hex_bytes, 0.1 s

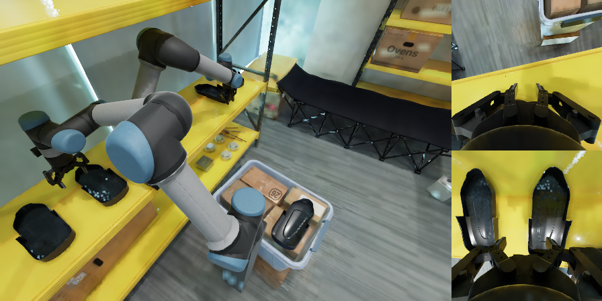R -611 695 506, -4 100 -6, 51 7 86, 85. L 29 790 1219, 11 99 -1, -72 7 -69, 40. Camera 848, 0 72 69, 100 0 0

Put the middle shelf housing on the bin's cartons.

80080080080080080000067782879180E7B775D884
